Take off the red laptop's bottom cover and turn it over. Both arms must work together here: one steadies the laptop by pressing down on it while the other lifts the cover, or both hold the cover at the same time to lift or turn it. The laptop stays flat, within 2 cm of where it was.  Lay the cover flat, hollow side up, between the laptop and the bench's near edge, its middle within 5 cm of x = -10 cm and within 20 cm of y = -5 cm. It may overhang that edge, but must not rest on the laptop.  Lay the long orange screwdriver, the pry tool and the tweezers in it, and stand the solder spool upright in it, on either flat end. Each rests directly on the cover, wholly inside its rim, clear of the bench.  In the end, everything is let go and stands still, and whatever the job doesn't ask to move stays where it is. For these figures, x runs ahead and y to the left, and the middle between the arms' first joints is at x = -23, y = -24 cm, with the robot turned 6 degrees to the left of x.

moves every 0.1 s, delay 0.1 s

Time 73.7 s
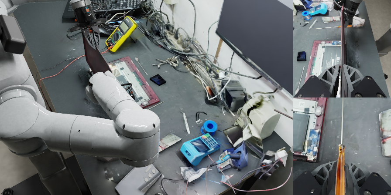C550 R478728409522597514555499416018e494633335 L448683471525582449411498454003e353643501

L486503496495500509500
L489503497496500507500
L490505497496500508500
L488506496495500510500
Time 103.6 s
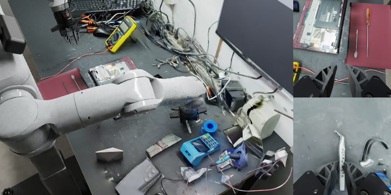C550 R544744418508598518599490511014e491632366 L416706506524592467418501442018e360591486

R499501500500500500487
R499491500
R499482499
R496471501500496500490
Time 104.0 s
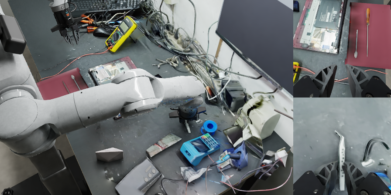C550 R543742418508598518599490512014e491630366 L416706506524592467418501442018e360591486

R491466502500492501490
R494477503500495501490
R501491501
hold
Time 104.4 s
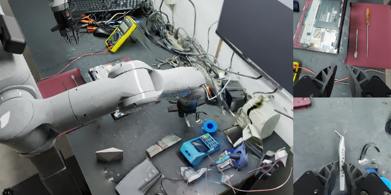C550 R540733419505598518598491519014e491622364 L416706506524592467418501442018e360591486

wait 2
R494499507501499500490e499498501
R476499527503498500490e496495508
R450498552506495502490e492491517
R422497567507492504490e488488524
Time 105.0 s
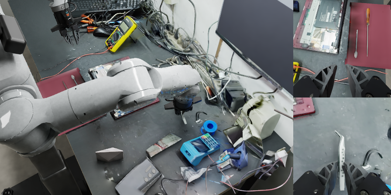C550 R534733426505598521598491520014e489621367 L416706506524592467418501442018e360591486

R401497567506491504490e483485529
R382497558504490505490e479483532
R372498540501489505490e476483532
R371500517498487504490e474484531
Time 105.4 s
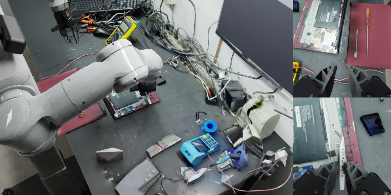C550 R493732451497596529595495529014e483615378 L416706506524592467418501442018e360591486

R380502495495487502490e473486529
R396503478493488500490e473488525
R417503469492489498490e476490521
R441503469493491498490e481493515
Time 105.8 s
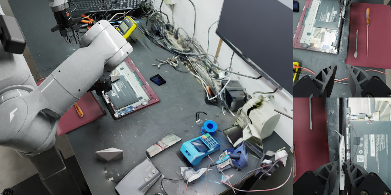C550 R448734449491597520590499544014e473610389 L416706506524592467418501442018e360591486

R466501479496494499490e488496509
R488500492499497499490e495497503
R498499499
hold
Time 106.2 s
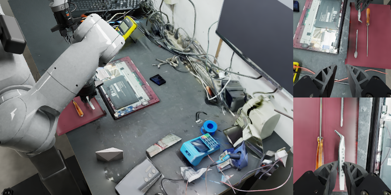C550 R436735442491599515587500550014e468609393 L416706506524592467418501442018e360591486

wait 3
R499510501
R498522501
R499521499e510524503
R499513499e513521497
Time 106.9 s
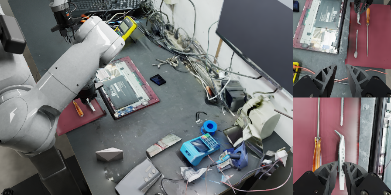C550 R436739442492598515586499551014e468612395 L416706506524592467418501442018e360591486

R498506500500502502514
R499502500500501501514
R501500501500501500510
hold
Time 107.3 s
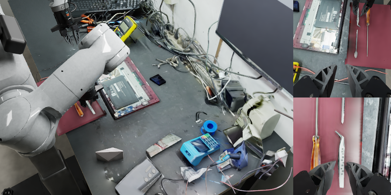C550 R435742442491598515586500550025e471616394 L416706506524592467418501442018e360591486

hold
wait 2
R500491500
R500482500
R505473499501503500540
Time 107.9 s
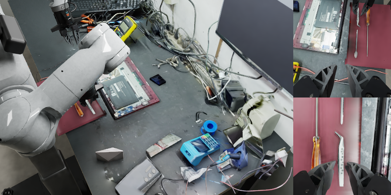C550 R435739442491598515587500549026e472615393 L416706506524592467418501442018e360591486

R509468498502507500540
R508480499502505500538e509489484
R503493500501501500520e506499493
R498500498500500500508
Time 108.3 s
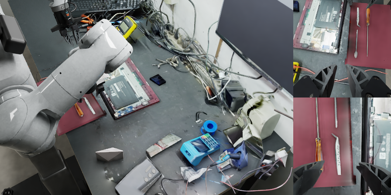C550 R438730442492598518590499544074e474609388 L416706506524592467418501442018e360591486

R498500498
R498500498
hold
hold
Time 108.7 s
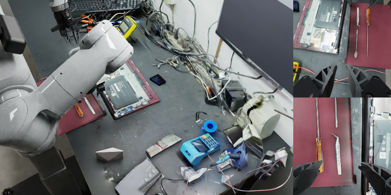C550 R438730442492598518590499544078e474609387 L416706506524592467418501442018e360591486

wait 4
R512501504501505501500e503500496
R544502511503518502500e511500486
R592503516507535502500e521501472
R636503510511548501500e528502459
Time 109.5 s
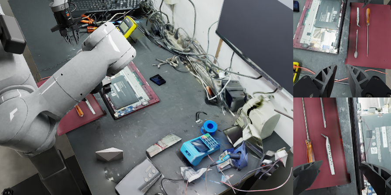C550 R449731444493597522596501527078e477609383 L416706506524592467418501442018e360591486

R671501488514556498500e529504449
R610501483508534498500e517503468
R613499461508534496500e515504466
R647495435513547494500e517506454
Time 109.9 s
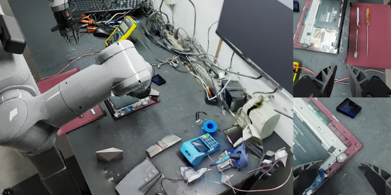C550 R502731441513592537594501465078e486610367 L416706506524592467418501442018e360591486

R610497443507532494500e511505466
R587496437505526493500e508505471
R590493427507530492500e507506468
R574496429504524493500e505506473
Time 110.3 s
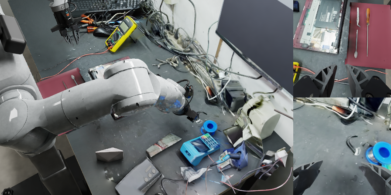C550 R546728416539585536566501425078e490612354 L416706506524592467418501442018e360591486

R528500469501509497500e502503489
R506501492
R501501498
hold
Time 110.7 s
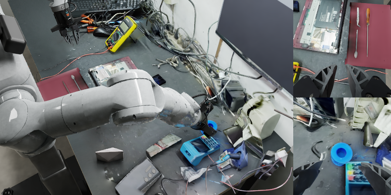C550 R559727403548582531554500416078e491614349 L416706506524592467418501442018e360591486

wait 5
R508510506
R516520512
R515524513
R513522512
R509516509
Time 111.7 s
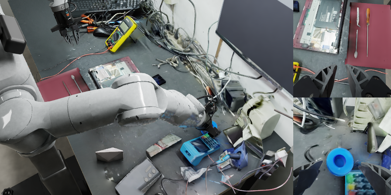C550 R565734407548582531554500416078e493622353 L416706506524592467418501442018e360591486

R505512506
R502506503500500500460
R499503502500500500460
R499500502500500500460
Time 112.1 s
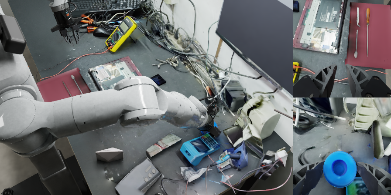C550 R567738409548582531554500416062e493627356 L416706506524592467418501442018e360591486

R500500501500500500460
R500501501500500500460
R500501501500500500460
R500498502
